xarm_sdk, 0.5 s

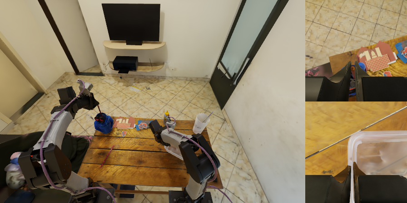R 309 -156 43, 46 -40 -79, -46 -87 17, 2. L 446 309 274, 85 -31 -42, -33 -94 3, 6. Camera -88 -64 832, 70 2 -71, 3 -100 0
right.set_servo_cartesian([308.6, -155.9, 42.9, 168.2, -36.0, -20.9])
right.set_gripper_position(20)
left.set_servo_cartesian([446.5, 309.2, 274.1, 175.6, -64.9, -15.2])
left.set_gripper_position(60)

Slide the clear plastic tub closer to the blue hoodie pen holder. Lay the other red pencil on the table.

right.set_servo_cartesian([317.5, -145.4, 44.1, 170.4, -39.2, -25.9])
right.set_gripper_position(0)
left.set_servo_cartesian([446.7, 313.4, 335.1, 181.6, -68.2, -21.8])
left.set_gripper_position(0)
